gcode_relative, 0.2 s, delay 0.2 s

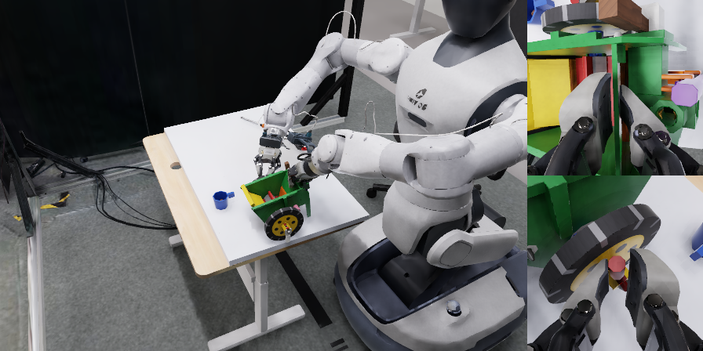R 441 -272 95, 57 67 -48, 78 -63 4, 13. L 390 -173 146, 25 -59 -77, -93 8 -36, 4. Camera 880 695 971, -32 -71 -63, -91 41 0

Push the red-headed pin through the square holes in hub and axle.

T1 G91 G1 X0.3 Y-0.2 Z0.1 A0.0 B0.0 C0.0 S26.2
T2 G91 G1 X0.0 Y1.1 Z-0.4 A0.0 B0.0 C0.0 S0.0
